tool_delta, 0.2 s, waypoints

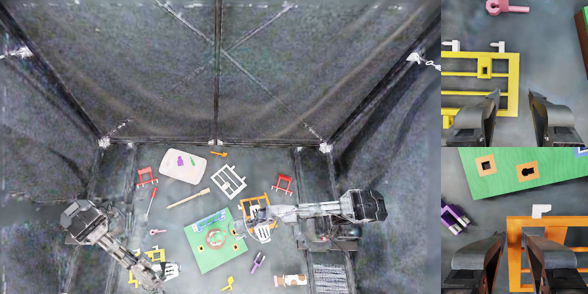R 180 1164 172, -16 98 -11, -23 7 97, 18. L -213 1199 31, -5 97 26, 98 0 20, 39. Camera 1249, 3 90 44, 100 -3 0

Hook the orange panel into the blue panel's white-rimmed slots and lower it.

R526503472510514514482 L500500500500500500501
